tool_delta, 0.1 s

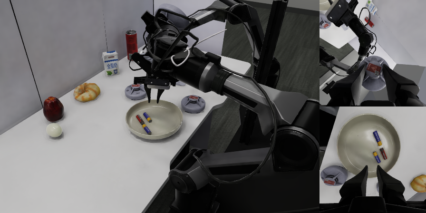R -25 562 785, -8 100 -5, -100 -8 -1, 21. L 15 256 662, 0 13 99, -71 -70 9, 44. Camera 651, 0 60 80, 100 1 0

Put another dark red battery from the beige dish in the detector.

R518523513495477462504 L500500500500500500477
